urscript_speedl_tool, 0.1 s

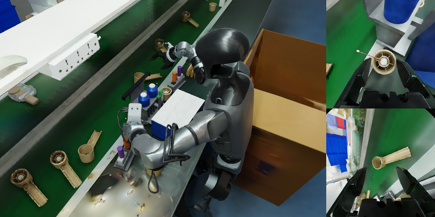R -34 693 938, -72 65 23, 67 74 2, 68. L -108 747 594, 3 70 72, 100 0 -5, 56. Camera 801, 0 74 67, 100 0 0

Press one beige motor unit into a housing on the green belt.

speedl(in_tool([-0.010, -0.010, -0.015, -0.11, 0.08, -0.60]), a=5) # right
rq_move(45) # right
speedl(in_tool([0.070, -0.010, -0.075, 0.09, -0.03, -0.08]), a=5) # left
rq_move(209) # left
